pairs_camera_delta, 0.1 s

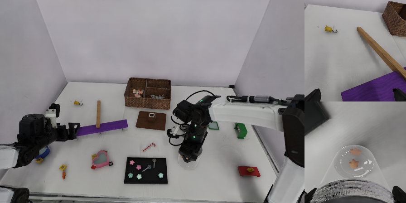R 156 200 700, -3 74 67, 50 -57 65, 93. L -370 105 751, 16 -22 96, 99 -2 -17, 93. Camera 691, 2 -74 -67

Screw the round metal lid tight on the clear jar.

R: position x=+0 y=+5 z=+4 rotation rx=-1.0 ry=+0.5 rz=-0.1 grip=+1 | L: position x=+0 y=+0 z=+0 rotation rx=+0.1 ry=+0.0 rz=+0.0
